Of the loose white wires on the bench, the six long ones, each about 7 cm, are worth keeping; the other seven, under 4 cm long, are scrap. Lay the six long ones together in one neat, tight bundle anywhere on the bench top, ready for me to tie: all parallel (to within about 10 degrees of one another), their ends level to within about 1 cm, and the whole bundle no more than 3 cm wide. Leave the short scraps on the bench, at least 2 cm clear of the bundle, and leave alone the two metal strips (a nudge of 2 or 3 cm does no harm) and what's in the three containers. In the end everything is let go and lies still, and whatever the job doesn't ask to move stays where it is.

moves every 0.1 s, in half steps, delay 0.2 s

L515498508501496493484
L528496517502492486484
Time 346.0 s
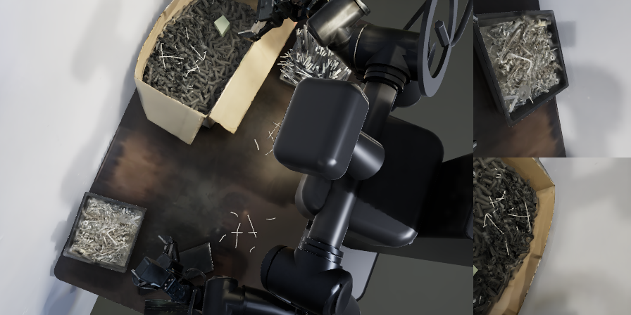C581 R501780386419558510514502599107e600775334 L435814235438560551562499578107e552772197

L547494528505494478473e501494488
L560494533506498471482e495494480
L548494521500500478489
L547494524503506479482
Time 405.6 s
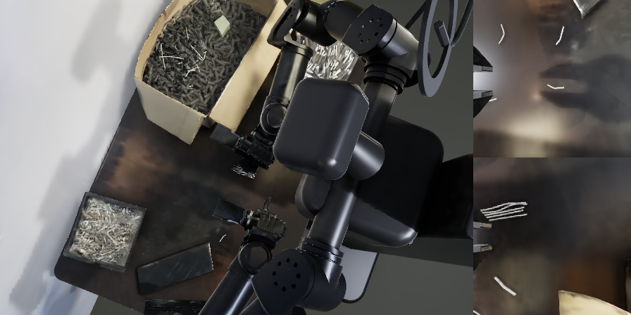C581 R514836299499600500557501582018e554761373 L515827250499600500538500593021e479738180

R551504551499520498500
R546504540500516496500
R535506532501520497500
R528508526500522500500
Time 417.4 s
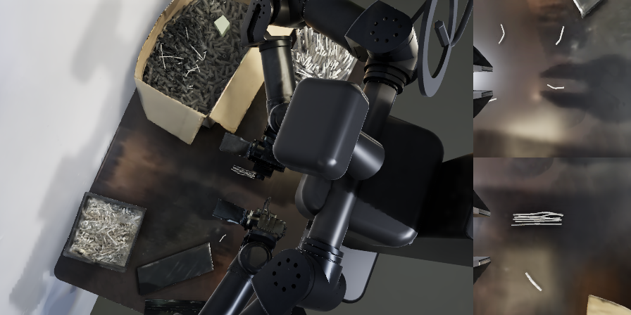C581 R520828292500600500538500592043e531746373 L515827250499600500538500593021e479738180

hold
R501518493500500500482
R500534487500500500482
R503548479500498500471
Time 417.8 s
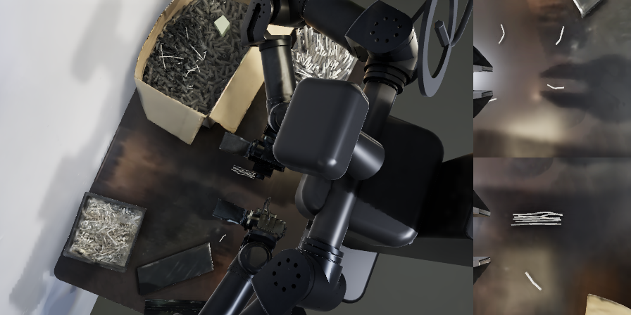C581 R520829292500600500538500592038e531747372 L515827250499600500538500593021e479738180

R505550478500498500481
R507544479501500497489
R506526486
R504522489500500500491
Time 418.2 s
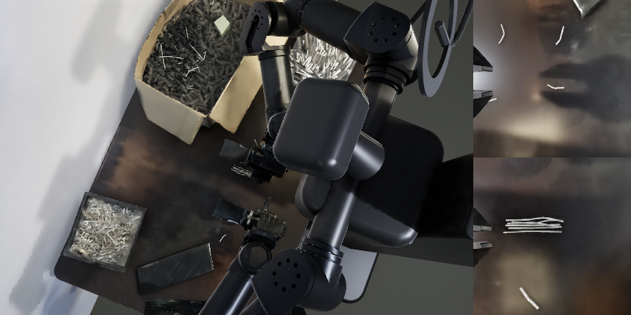C581 R520837289500600500538500592010e530750368 L515827250499600500538500593021e479738180

R503524492500498500491
R505524493
R505512496
R503510496
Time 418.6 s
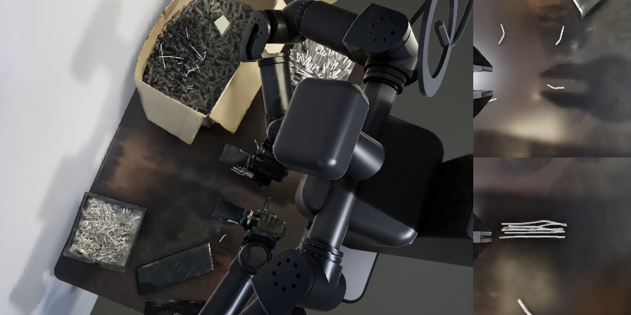C581 R520841287500600500538500592000e530753365 L515827250499600500538500593021e479738180

R501512497
R504510498
R502506499
R500504500
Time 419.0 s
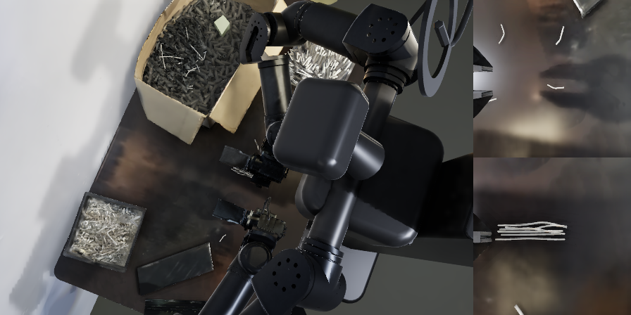C581 R520844287500600500538500592000e530753364 L515827250499600500538500593021e479738180

R496504500
R494502501
R492500502
R490500503
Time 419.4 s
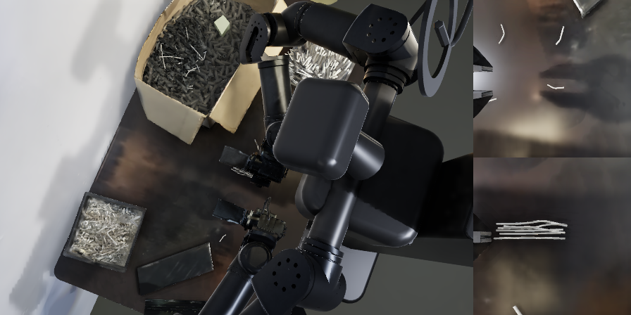C581 R520844287501600500538499593000e530753364 L515827250499600500538500593021e479738180

R492500502
R496498500
hold
hold
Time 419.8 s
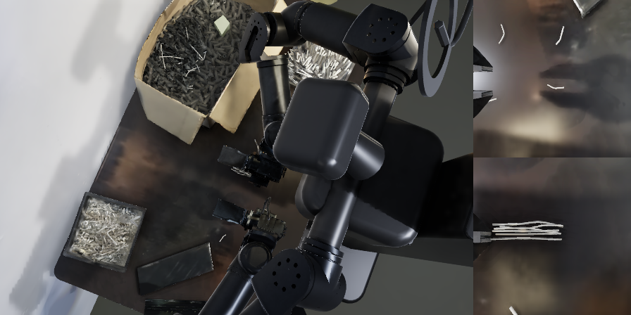C581 R519844287501600500538499593000e530753364 L515827250499600500538500593021e479738180

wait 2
R498500501
R496500502
R498500501
R503498501
R507482501
R510466502
R506450508498500501520
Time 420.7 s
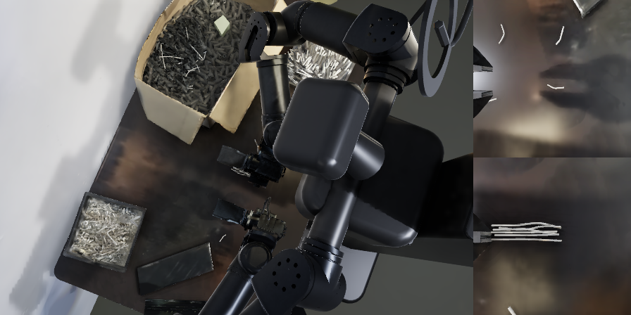C581 R519843288500600500538500593000e530753365 L515827250499600500538500593021e479738180

R504438518498502501520
R501444524500502500540
R498452523501500502527
R497468517501500502517
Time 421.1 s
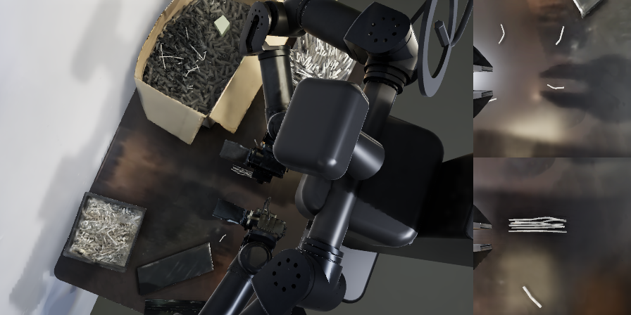C581 R520834290501600500538500593021e530749369 L515827250499600500538500593021e479738180

R498480510
R500492504e488484503
Re487486500
hold
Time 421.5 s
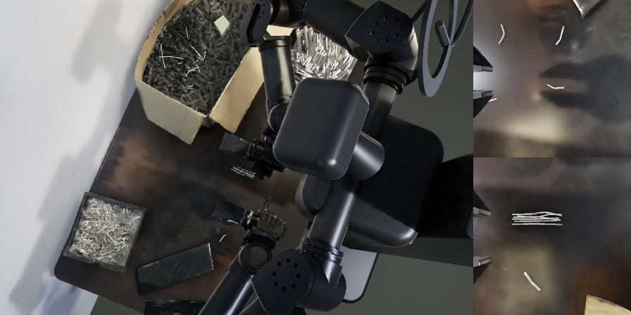C581 R520828293500600500538500592043e531746373 L515827250499600500538500593021e479738180

hold
hold
hold
hold
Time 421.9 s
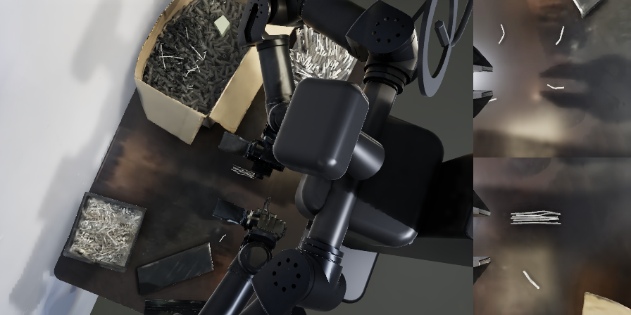C581 R520828293500600500538500592043e529744373 L515827250499600500538500593021e479738180

hold
hold
hold
hold
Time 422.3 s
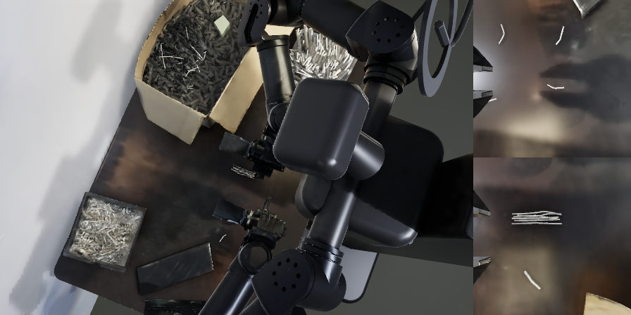C581 R520828293500600500538500592043e529745373 L515827250499600500538500593021e479738180

hold
hold
hold
hold
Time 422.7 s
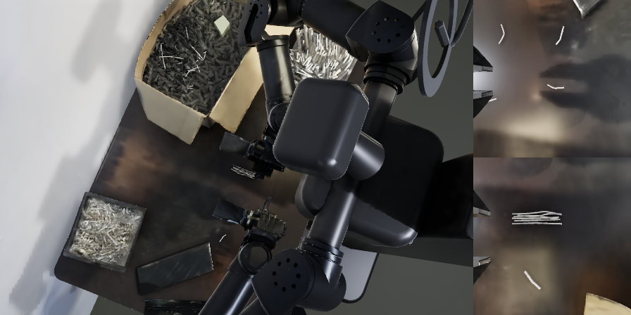C581 R520828293500600500538500592043e529745373 L515827250499600500538500593021e479738180

hold
hold
hold
hold
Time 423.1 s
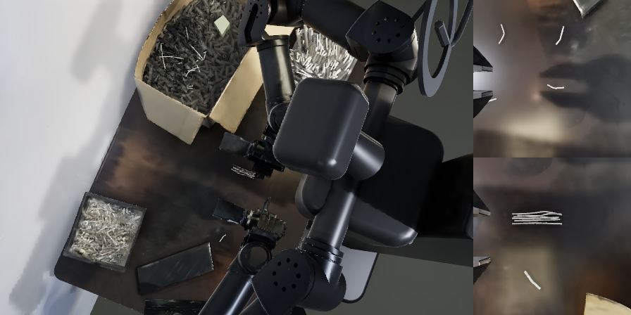C581 R520828293500600500538500592043e529745373 L515827250499600500538500593021e479738180

done
